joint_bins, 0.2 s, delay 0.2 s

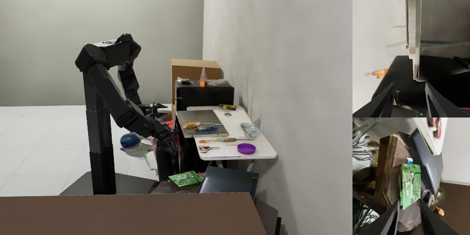R joints -52 27 117 -91 -2 -50 79, 432 -158 116, 78 -29 -55, 44 -36 82, 30. L joints -36 -41 -29 85 -72 56 -52, 169 388 128, 94 35 0, 0 0 -100, 44. Camera 1000 -1660 884, -33 88 -34, 94 35 0

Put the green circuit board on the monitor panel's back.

133 126 129 139 137 123 131 75 128 128 128 128 128 128 128 115
